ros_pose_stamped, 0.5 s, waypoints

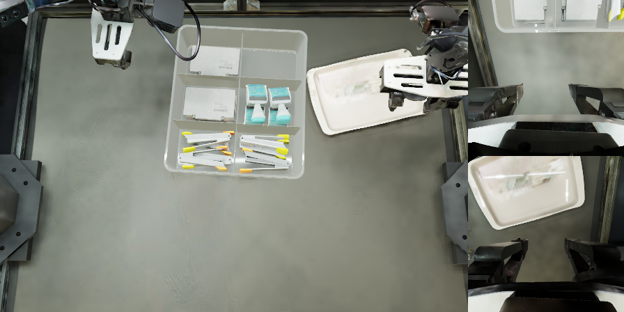R 163 -286 127, 0 -1 -100, -6 -100 1, 49. L 276 205 129, 1 0 -100, -100 6 -1, 64. Camera -120 -1 850, 26 2 -97, 1 -100 -1
right_pose: {position: {x: 0.1630, y: -0.2861, z: 0.1273}, orientation: {x: 1.000, y: -0.028, z: 0.000, w: 0.003}}
right_gripper: {position: 0.0488}
left_pose: {position: {x: 0.2765, y: 0.2045, z: 0.1285}, orientation: {x: -0.685, y: 0.728, z: -0.005, w: 0.003}}
left_gripper: {position: 0.0642}

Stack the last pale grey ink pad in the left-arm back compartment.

finished: true
